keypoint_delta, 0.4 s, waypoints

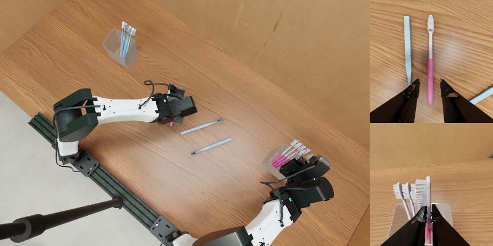R 409 799 79, 50 56 66, 76 9 -64, 4. L -37 900 289, 9 93 37, 96 1 -26, 36. Camera 946, 1 97 26, 100 -1 0

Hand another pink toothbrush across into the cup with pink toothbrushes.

R497524495505507492497506497 L500500500504500499496500501
